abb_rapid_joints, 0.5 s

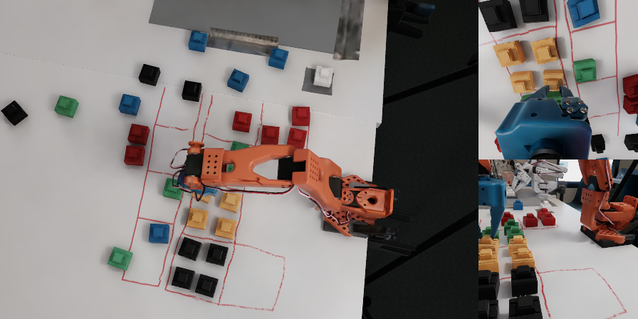R joints -4 30 -20 82 -17, 252 11 39, 1 -3 -100, 97 -25 1, 15. Camera 150 212 896, 4 -29 -96, -99 -15 0
MoveAbsJ [-4.2,30.1,-20.1,81.6,-16.7], vmax, fine, tool0;
g_MoveTo 14.7;

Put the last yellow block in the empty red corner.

MoveAbsJ [-5.0,30.1,-20.1,81.6,-17.5], vmax, fine, tool0;
g_MoveTo 27.6;
